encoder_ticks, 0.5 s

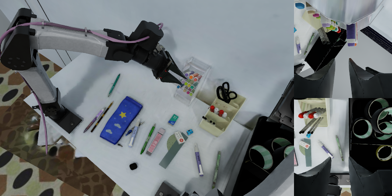R joints -10 86 112 -86 -4 -10, 283 -353 317, 49 -1 -87, 1 -100 2, 30. L joints -41 98 74 -10 14 -103, 328 -73 212, 44 -70 -56, 60 -23 77, 22. Camera -36 -187 717, 40 28 -87, 58 -82 0
1934,3031,3318,1066,2000,1936,30,1582,3167,2885,1929,2209,877,22

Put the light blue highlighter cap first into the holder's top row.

1934,3031,3318,1066,2000,1936,30,1553,3114,2870,1866,2255,1247,30
